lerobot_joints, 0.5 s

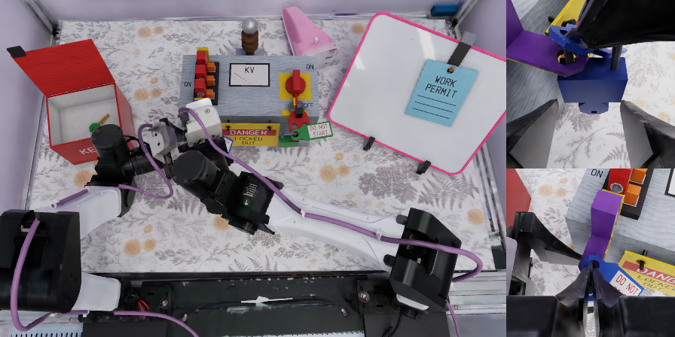R joints 65 109 85 -5 43 21, 315 120 206, 89 29 -35, 31 -95 0, 5. L joints -5 93 30 45 67 17, 318 130 120, 30 -95 -13, -95 -30 1, 56. Camera 22 27 893, 31 -1 -95, -3 -100 0
{"right_j1.pos": 64.9, "right_j2.pos": 109.1, "right_j3.pos": 85.1, "right_j4.pos": -5.2, "right_j5.pos": 43.2, "right_j6.pos": 21.1, "right_grip.pos": 5, "left_j1.pos": -4.7, "left_j2.pos": 93.3, "left_j3.pos": 29.9, "left_j4.pos": 44.5, "left_j5.pos": 66.9, "left_j6.pos": 17.0, "left_grip.pos": 64}

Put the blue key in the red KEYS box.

{"right_j1.pos": 64.9, "right_j2.pos": 109.1, "right_j3.pos": 85.1, "right_j4.pos": -5.1, "right_j5.pos": 43.2, "right_j6.pos": 21.1, "right_grip.pos": 0, "left_j1.pos": -4.9, "left_j2.pos": 92.6, "left_j3.pos": 29.9, "left_j4.pos": 43.2, "left_j5.pos": 66.1, "left_j6.pos": 17.5, "left_grip.pos": 16}
